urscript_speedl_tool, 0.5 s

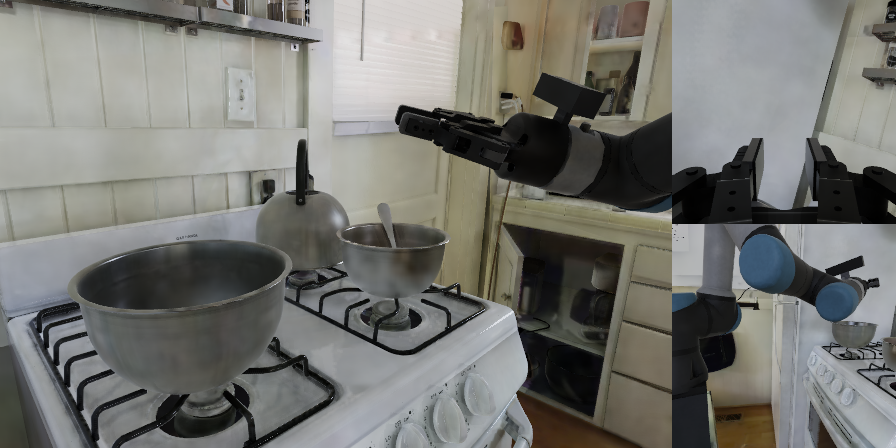R 86 0 471, -97 -23 -5, 1 -25 97, 27. Camera 315, 0 23 97, 100 0 0

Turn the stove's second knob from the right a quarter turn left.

speedl(in_tool([-0.082, -0.019, -0.024, -0.42, 0.09, 0.23]), a=5)
rq_move(175)
